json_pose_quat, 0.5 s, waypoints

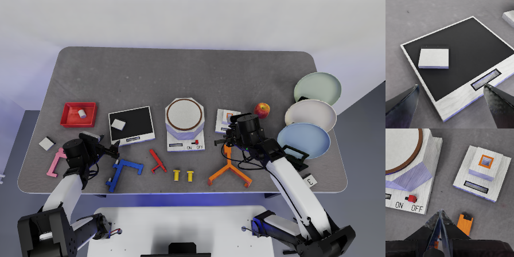R 317 -168 183, 54 26 -80, 25 -96 -14, 0. L 337 295 78, 76 -28 -58, -33 -94 3, 69. Camera -1 -6 942, 41 -4 -91, -2 -100 3
{"right": {"position": [0.317, -0.168, 0.183], "rotation": [0.105, -0.945, -0.098, -0.295], "gripper": 0.000}, "left": {"position": [0.337, 0.295, 0.078], "rotation": [0.088, 0.878, -0.142, 0.450], "gripper": 0.069}}

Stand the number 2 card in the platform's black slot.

{"right": {"position": [0.242, -0.217, 0.210], "rotation": [0.066, -0.908, -0.158, -0.381]}, "left": {"position": [0.366, 0.315, 0.058], "rotation": [0.091, 0.853, -0.153, 0.491], "gripper": 0.070}}
